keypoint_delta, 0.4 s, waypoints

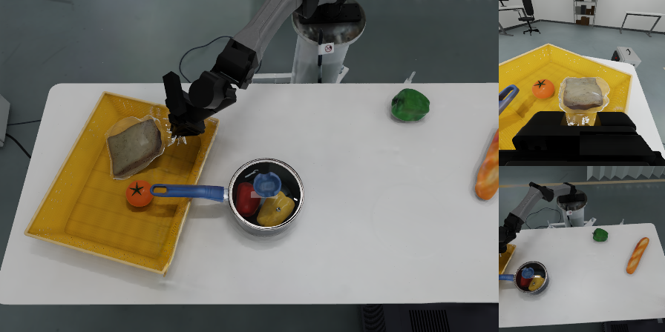R -184 783 435, -84 50 -20, -25 -3 97, 11. Camera 853, 0 91 41, 100 0 0

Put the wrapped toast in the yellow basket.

R507508499514510478501509518
